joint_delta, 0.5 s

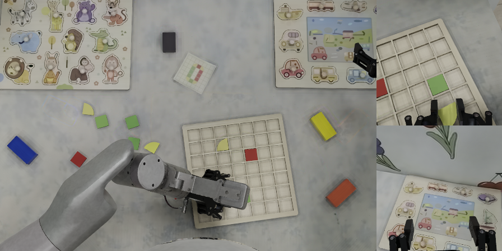R joints -5 12 25 -118 -14 53 54, 463 -322 202, 80 23 -55, 27 -96 -1, 71. L joints -1 27 46 -114 23 31 -65, 185 -57 44, -12 -66 -74, -98 17 1, 23. Camera 146 19 1019, 19 1 -98, 4 -100 0

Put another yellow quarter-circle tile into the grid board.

L449479556569484466520496
